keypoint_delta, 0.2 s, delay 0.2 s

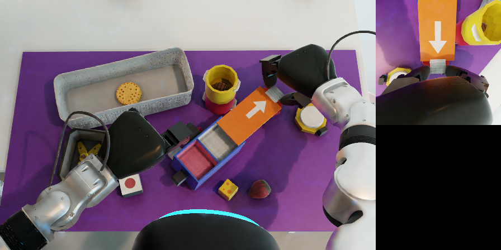R 152 789 381, -34 94 -1, -65 -22 73, 24, tips -30 68 135, -29 99 127, -56 41 57. L -44 735 248, 36 89 27, 77 -45 45, 53, tips 6 52 133, 7 114 137, 44 42 57. Camera 855, -1 93 37, 100 1 0

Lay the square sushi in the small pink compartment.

R500500500484494518516505482t500500500i500500500 L478519453441519532407486545t500500500i500500500m500500500
